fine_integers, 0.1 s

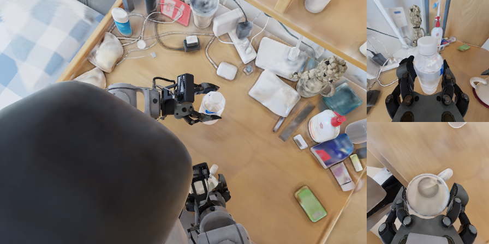R 188 -118 61, 36 41 -84, 76 -65 1, 105. L 384 -34 145, 57 -81 -9, -82 -57 0, 64. Camera 163 -72 1056, 14 9 -99, 54 -84 0
18812,-11844,6091,-25500,-11821,-7636,10549,38429,-3443,14531,17318,-9029,15793,6373

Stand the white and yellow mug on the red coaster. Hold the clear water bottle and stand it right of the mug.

18459,-11780,5906,-25458,-11887,-7453,12060,38449,-3619,14132,17247,-9018,15820,4519
